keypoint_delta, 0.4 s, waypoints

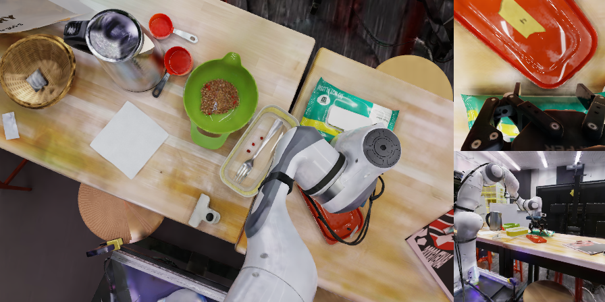R 263 969 33, 0 100 1, -92 0 38, 88. Camera 991, 0 100 4, 100 0 0

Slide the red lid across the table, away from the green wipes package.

R499512498504500498496500501
